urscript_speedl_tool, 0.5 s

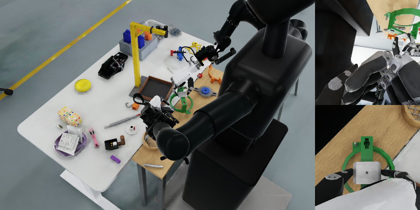R 133 1036 896, 6 86 -50, -99 -1 -12, 47, tips -15 111 193, -15 183 201, -26 128 150, -48 134 143, -69 139 137. L 62 911 717, 81 39 43, -53 19 83, 32, tips 57 129 192, 60 183 201, 60 135 146, 80 139 136, 101 145 128. Camera 1143, 0 78 62, 100 0 0

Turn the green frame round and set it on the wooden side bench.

speedl(in_tool([-0.012, 0.000, 0.019, 0.00, 0.00, 0.00]), a=5) # right
rq_move(255) # right
set_thumb([0.000, 0.000, 0.000]) # right
set_index([0.000, 0.000, 0.000]) # right
set_middle([0.000, 0.000, 0.000]) # right
set_ring([0.000, 0.000, 0.000]) # right
set_little([0.000, 0.000, 0.000]) # right
speedl(in_tool([0.000, 0.000, 0.000, 0.00, 0.00, 0.00]), a=5) # left
rq_move(158) # left
set_thumb([0.000, 0.000, 0.000]) # left
set_index([0.000, 0.000, 0.000]) # left
set_middle([0.000, 0.000, 0.000]) # left
set_ring([0.000, 0.000, 0.000]) # left
set_little([0.000, 0.000, 0.000]) # left
